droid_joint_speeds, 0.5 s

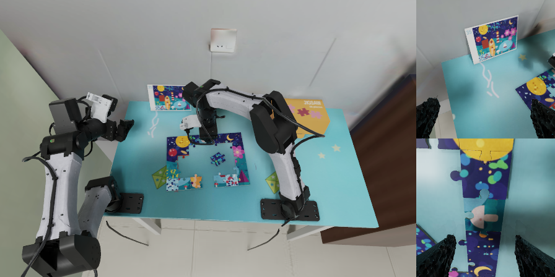R joints 47 123 98 -65 1 -51, 278 -11 39, -1 -1 -100, 99 14 -1, 62. L joints 15 37 40 -43 31 23, 231 282 198, 76 -33 -57, -39 -92 1, 94. Camera -195 -25 826, 50 1 -87, 4 -100 1

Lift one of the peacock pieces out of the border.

[0.00, 0.00, 0.00, 0.00, 0.00, 0.00, 0.35, 0.00, 0.00, 0.00, 0.00, 0.00, 0.00, 0.00]
